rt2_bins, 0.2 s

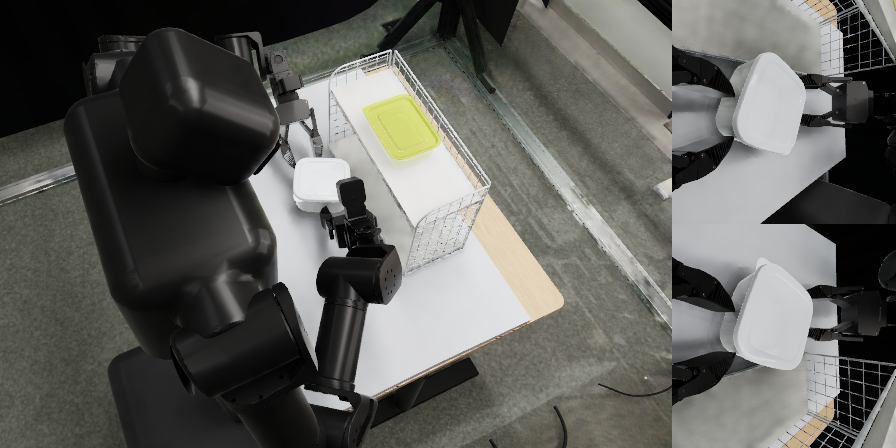R 303 137 48, 9 80 -59, 99 -12 -1, 47. L 285 278 56, -8 -81 -57, -100 9 0, 46. Camera 14 -466 1116, 22 46 -86, 91 -42 0

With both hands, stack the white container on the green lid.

0 126 128 138 128 128 128 133 126 128 138 128 128 128 134
